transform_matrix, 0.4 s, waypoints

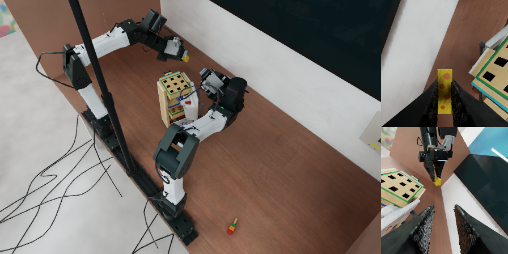R 391 -17 347, 25 97 -5, 75 -16 65, 36. L 395 161 326, 66 -36 -66, -75 -36 -55, 22. Camera -168 -549 1070, 38 44 -81, 76 -65 0
right matrix: -0.619 0.745 0.247 0.391 0.194 -0.159 0.968 -0.017 0.761 0.647 -0.047 0.347; gripper: 0.036
left matrix: 0.039 -0.752 0.658 0.395 -0.858 -0.363 -0.364 0.161 0.513 -0.550 -0.659 0.326; gripper: 0.022

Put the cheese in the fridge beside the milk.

right matrix: -0.615 0.748 0.249 0.392 0.196 -0.160 0.967 -0.016 0.764 0.644 -0.048 0.346; gripper: 0.038
left matrix: -0.268 -0.777 0.570 0.399 -0.865 -0.066 -0.497 0.102 0.424 -0.626 -0.655 0.354; gripper: 0.000
